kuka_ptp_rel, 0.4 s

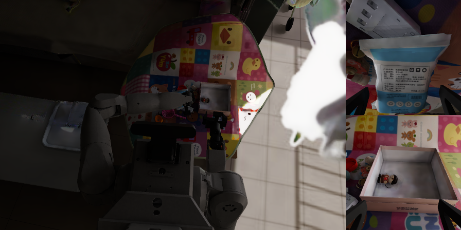R joints 31 -4 -2 126 -3 -27 -1, 445 -253 129, 93 -3 -37, -2 -100 3, 89. L joints 62 22 -94 -92 -53 8 78, 556 -61 77, 42 10 -90, -28 96 -3, 89. Camera -18 -38 1322, 35 2 -94, 6 -100 0

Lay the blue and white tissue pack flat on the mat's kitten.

R: GRIP(89.2)
L: PTP_REL {A1 -2.37, A2 -0.27, A3 0.84, A4 2.51, A5 -1.99, A6 -1.54, A7 -1.37}
L: GRIP(90.0)
